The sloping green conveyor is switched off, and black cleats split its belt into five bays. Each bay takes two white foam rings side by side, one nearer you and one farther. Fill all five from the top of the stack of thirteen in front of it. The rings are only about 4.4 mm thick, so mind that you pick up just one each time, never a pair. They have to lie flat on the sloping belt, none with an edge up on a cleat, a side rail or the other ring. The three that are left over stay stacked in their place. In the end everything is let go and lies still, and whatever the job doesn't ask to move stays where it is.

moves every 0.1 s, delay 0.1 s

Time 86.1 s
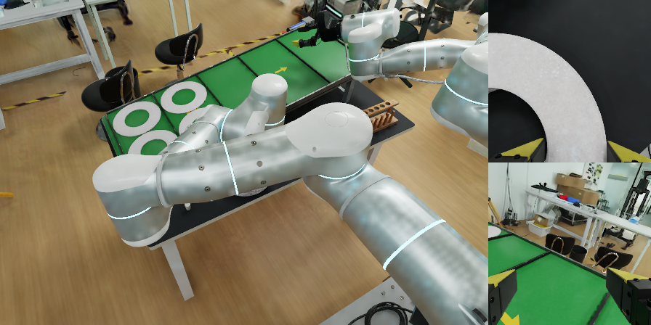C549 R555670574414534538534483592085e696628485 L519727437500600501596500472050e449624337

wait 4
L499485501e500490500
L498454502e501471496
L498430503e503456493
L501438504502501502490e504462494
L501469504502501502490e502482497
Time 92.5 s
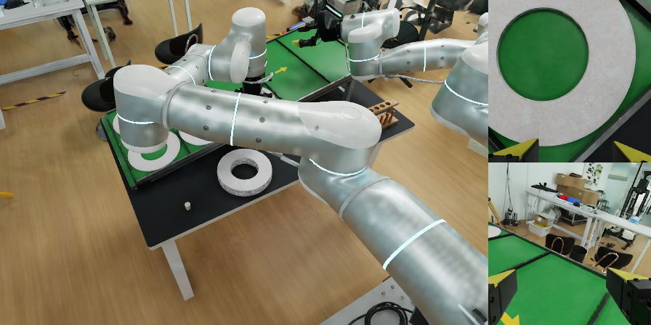C549 R555670574414534538534483592085e696628485 L508702485505600504596496472059e450604374

L471501405497499503500e503490403
L482499410498499503500e512491406
L492498418e518493414
L500498431499500501500e521494427
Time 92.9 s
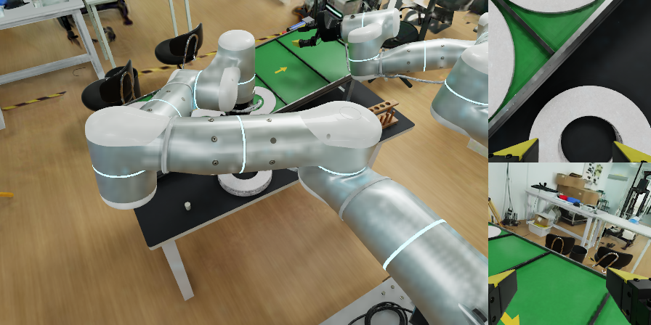C549 R555670574414534538534483592085e696628485 L497702450501600501596500472059e451600340

L503499448e520496445
L504499468e513498467
L502500485e506499486
L500500495
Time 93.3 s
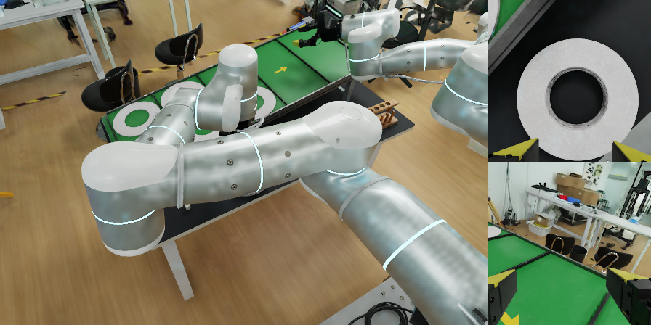C549 R555670574414534538534483592085e696628485 L498702433500600501596500472059e457599320

hold
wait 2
L512517502499499500500e491512514
L539552509e476542543
L567575515e469565568
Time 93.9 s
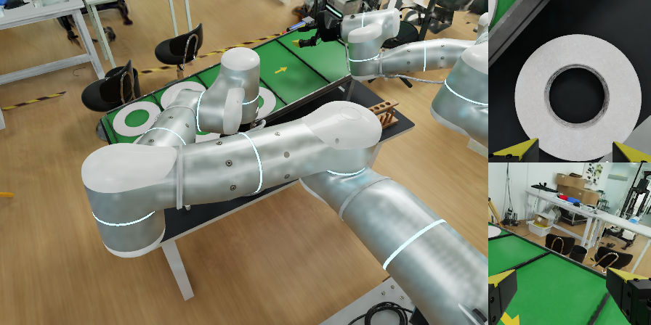C549 R555670574414534538534483592085e696628485 L500707434499600501597502475059e456602323

L567561511499505498500e477555564
L538528504499505499500e490525536
L511508501
L500502501
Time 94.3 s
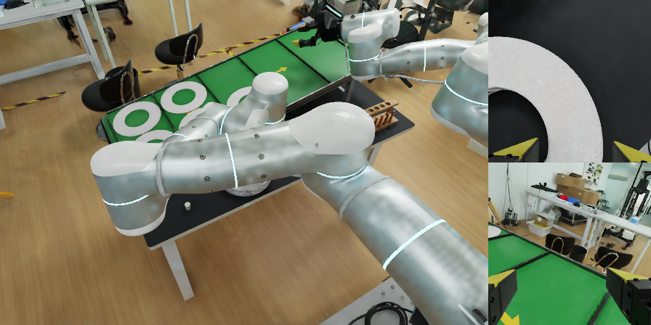C549 R555670574414534538534483592085e696628485 L519725437500600501596501472059e448619340

hold
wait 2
L500502501
L500503500
L500504500
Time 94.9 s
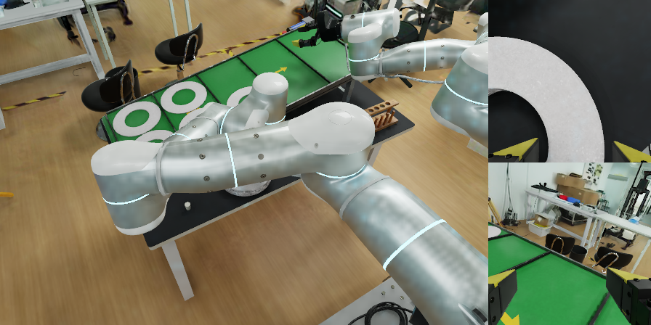C549 R555670574414534538534483592085e696628485 L519726437499600500596501472059e448620341

L500504500
L500504501
L500502501
hold
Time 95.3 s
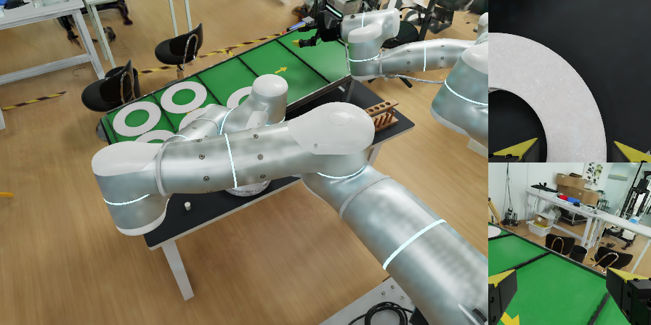C549 R555670574414534538534483592085e696628485 L519728437499600500596501472059e448620341

L501500501500500499483
L501500501500500499483
L500500500500500500491
L500500500500500500493
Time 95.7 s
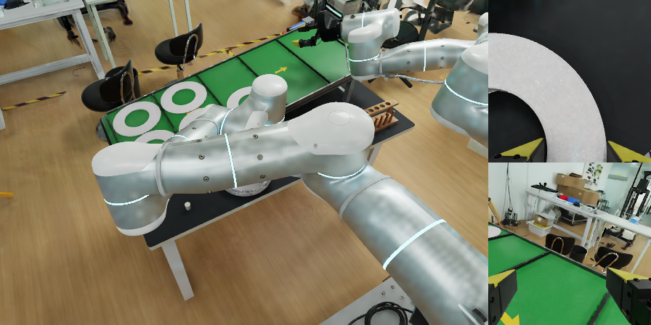C549 R555670574414534538534483592085e696628485 L519728437500600500596500472050e448620341

L500500500500500500493
L500500500500500500493
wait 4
L499485501e501490496
L498452502e503469490
L499426503e507453485
L500435504503501501490e507459486
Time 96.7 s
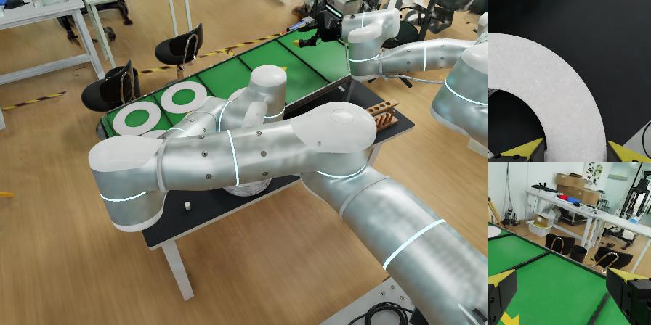C549 R555670574414534538534483592085e696628485 L519716436501600498596499473050e449614340

L500467503503501501490e504481491
L499491500
hold
hold
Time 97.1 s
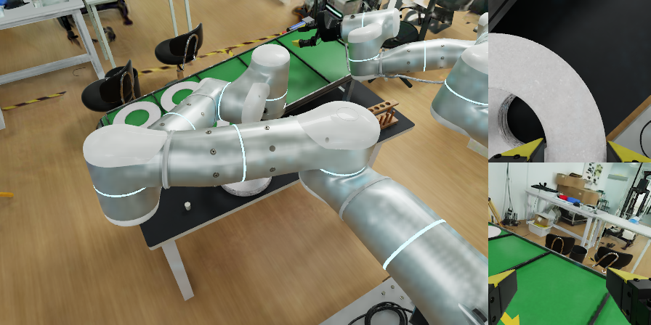C549 R555670574414534538534483592085e696628485 L519704437500600501596500472050e450605337

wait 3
L499499503e499498504
L494500511e498496512
L486500523498500500490e497493523
L478500536e496490535
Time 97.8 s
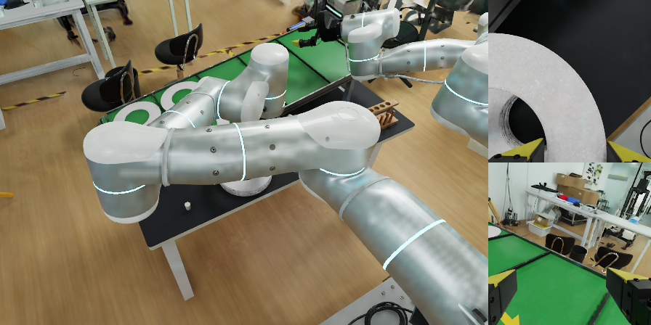C549 R555670574414534538534483592085e696628485 L518704439501600500596499472050e450604339

L473499549498499500490e497487544
L471498559e498486553
L469498570499499500490e501486561
L471497577499499500490e505486567
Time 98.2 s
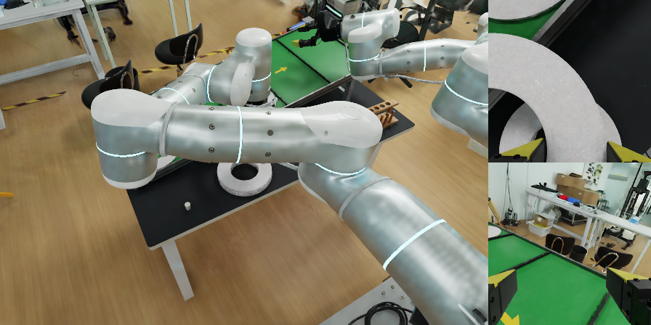C549 R555670574414534538534483592085e696628485 L508703458502600496596497472050e450599356

L473496584499498500490e510488572
L477496589500499499490e515490574
L482496593502499499490e520493575
L486497593502498499490e525497573
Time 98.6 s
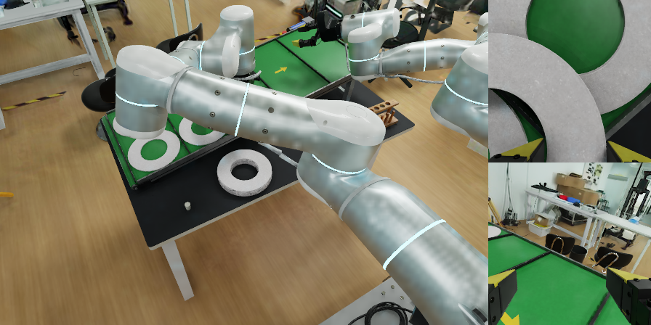C549 R555670574414534538534483592085e696628485 L499701489504600495596494472050e454594382

L492498591503499499490e529502571
L496499588504499499490e532505567
L501500580504498498490e533508561
L503502573504498499490e533511554
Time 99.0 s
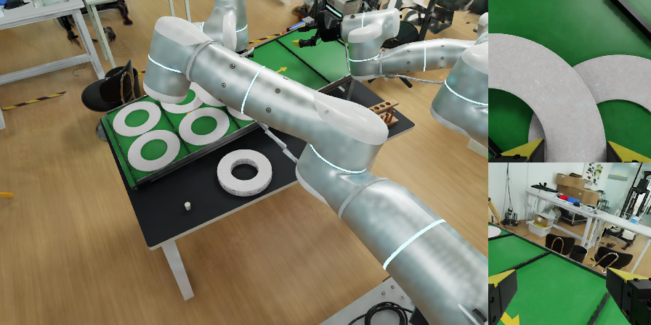C549 R555670574414534538534483592085e696628485 L497700523508600499596492472050e465594408

L504503565504499499490e532513548
L507503555504500499490e530514540
L505503544503499500490e525513531
L504503532e519510523
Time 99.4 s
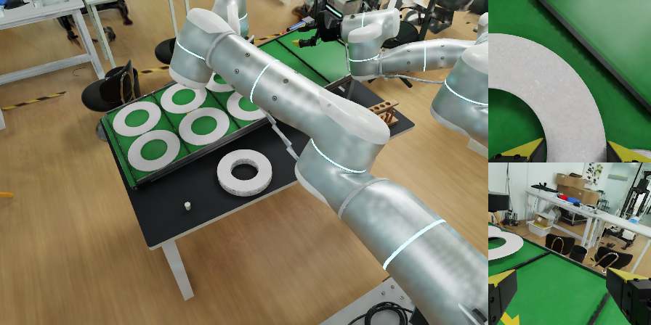C549 R555670574414534538534483592085e696628485 L499700546510599504596491473050e476598424

L503502520502500500490e512506514
L501501509e505503506
L499501503
L498501501
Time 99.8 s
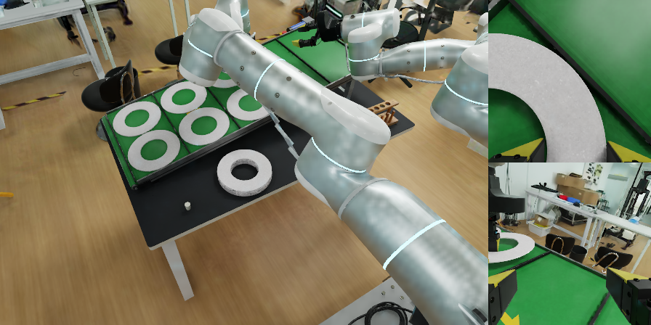C549 R555670574414534538534483592085e696628485 L501701553510599506596492472050e480600429

hold
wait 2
L500505501
L501509501
L501511500
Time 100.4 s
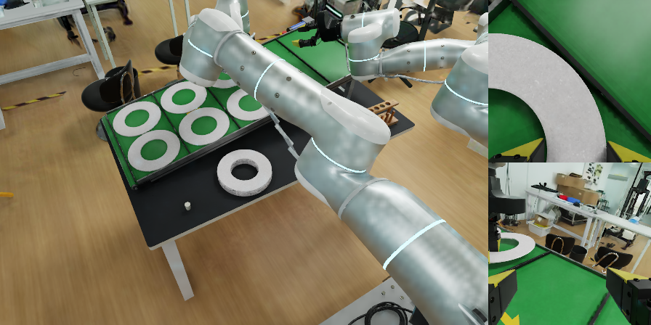C549 R555670574414534538534483592085e696628485 L500702553510599507596492473050e480601430

L501510500
L500509500
L500507501
L500506500
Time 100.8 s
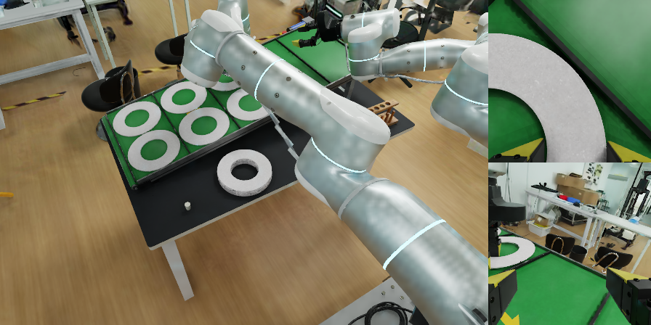C549 R555670574414534538534483592085e696628485 L501705553510599506596492472050e481602431

L501504500
L500502500500499500514
L501501500500499500510
L501500500500500499505
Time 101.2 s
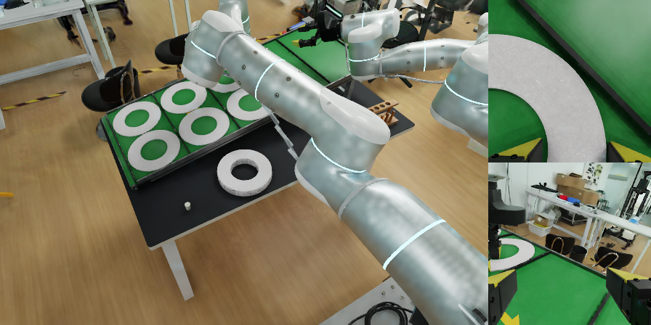C549 R555670574414534538534483592085e696628485 L500706553510599506596492473056e481602431

hold
hold
hold
L499495500
L499489500
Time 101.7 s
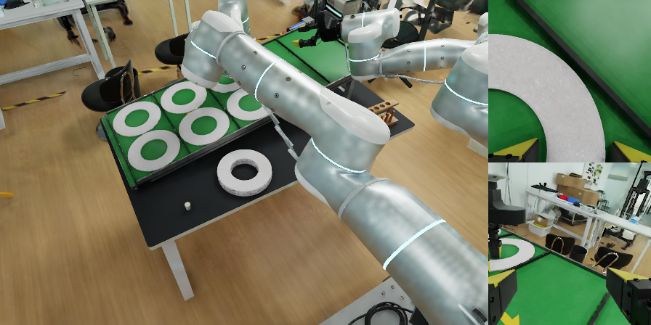C549 R555670574414534538534483592085e696628485 L501706553511599506596492473059e481602431

L498485500
L498484500
L499490499
L500495500
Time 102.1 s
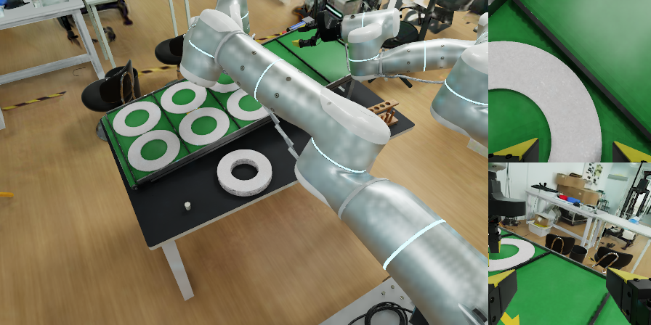C549 R555670574414534538534483592085e696628485 L500702553511599506596492473059e480601430

hold
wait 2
L491496495e497496496
L469487485499500502500e488489485
L438472470498499503500e477478469
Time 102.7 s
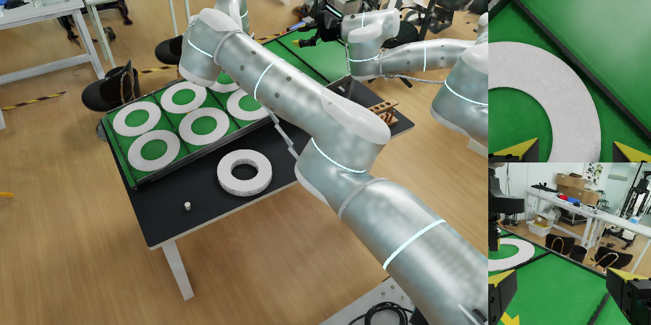C549 R555670574414534538534483592085e696628485 L498701551510599506596492472059e479599427

L412456456499499503500e469468452
L395444441500498504500e466460436
L391437426499498504500e468456424
L397433415499498504500e475455418
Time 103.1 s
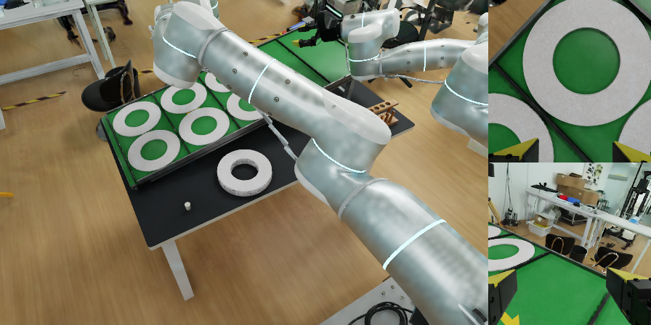C549 R555670574414534538534483592085e696628485 L466685532506600502595495471059e469587410

L409433411500497504500e484457415
L426437411500498503500e492461418
L444446419e499468428
L461458436500499501500e503477444
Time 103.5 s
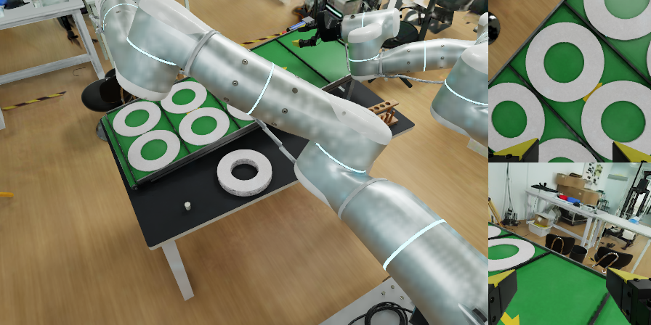C549 R555670574414534538534483592085e696628485 L433661498501600501596499471059e463572380

L478475459e503487465
L493489483e502494485
L501498496
L502500500
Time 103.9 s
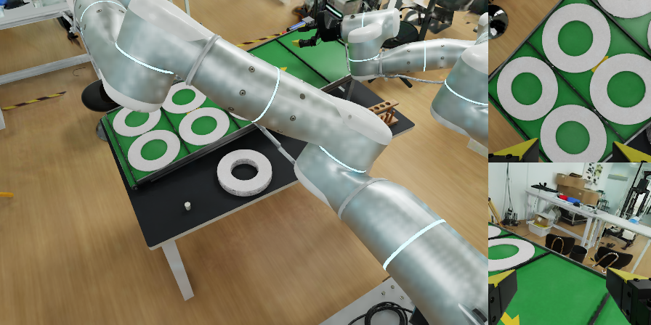C549 R555670574414534538534483592085e696628485 L424652484500600501596500473059e464567367

L501500500
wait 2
R499497500e500498500
R497489501500498500500e500491501
R493479502500496500500e500481501
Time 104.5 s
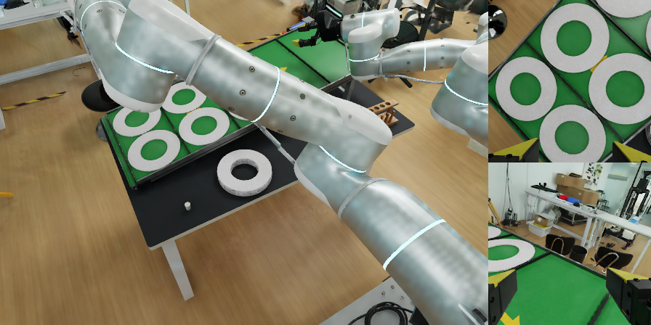C549 R555669573414534537534484593085e696626485 L425652484500600501596500472059e464567367

R492469504500494500500e498472502
R487461500500492499500e497465502
R485456497499491497500e495458501
R482456492498490494500e491452500
